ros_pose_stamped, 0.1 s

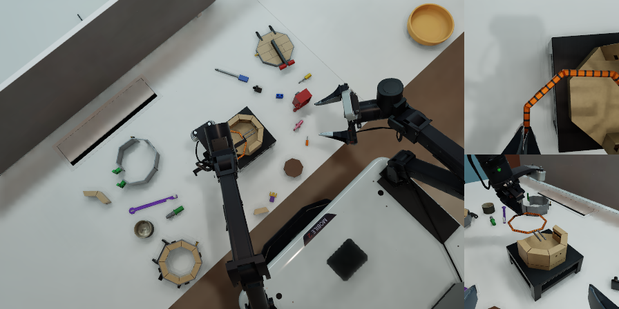R 276 -184 226, 60 76 -24, 79 -62 -1, 88. L 418 87 139, 31 -7 -95, -18 -98 1, 4. Camera 204 200 1200, 17 -13 -98, -69 -73 -2
right_pose: {position: {x: 0.2762, y: -0.1838, z: 0.2257}, orientation: {x: -0.710, y: -0.342, z: -0.551, w: 0.273}}
right_gripper: {position: 0.0878}
left_pose: {position: {x: 0.4183, y: 0.0867, z: 0.1385}, orientation: {x: 0.983, y: -0.090, z: 0.161, w: 0.020}}
left_gripper: {position: 0.0040}

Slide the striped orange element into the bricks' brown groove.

right_pose: {position: {x: 0.2762, y: -0.1839, z: 0.2254}, orientation: {x: -0.710, y: -0.342, z: -0.552, w: 0.273}}
left_pose: {position: {x: 0.4232, y: 0.0815, z: 0.1289}, orientation: {x: 0.984, y: -0.044, z: 0.170, w: 0.010}}
left_gripper: {position: 0.0000}
